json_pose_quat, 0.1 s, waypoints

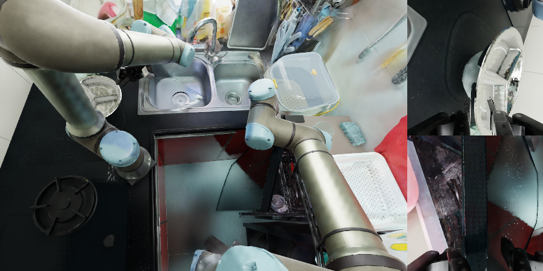R 440 -89 695, 19 -51 -84, -28 79 -54, 52. L 197 605 647, -74 29 -61, -61 10 79, 24. Camera -2 2 1373, 35 19 -92, 68 -73 10
{"right": {"position": [0.440, -0.089, 0.695], "rotation": [0.051, -0.165, 0.944, -0.280], "gripper": 0.052}, "left": {"position": [0.197, 0.605, 0.647], "rotation": [0.223, 0.553, -0.706, -0.382], "gripper": 0.024}}

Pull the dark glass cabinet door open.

{"right": {"position": [0.428, -0.061, 0.690], "rotation": [0.028, -0.086, 0.955, -0.282]}, "left": {"position": [0.179, 0.612, 0.630], "rotation": [0.224, 0.552, -0.709, -0.377]}}
